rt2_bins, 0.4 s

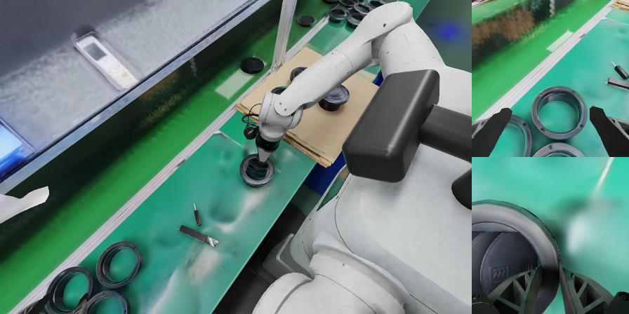R 277 -163 61, 8 4 -100, 38 -93 0, 18. L 368 451 202, 47 -61 -64, -79 -62 0, 82. Camera 109 197 755, 30 -38 -87, -78 -62 0

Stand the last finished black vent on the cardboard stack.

0 128 128 147 128 128 127 255 128 128 128 128 128 128 0
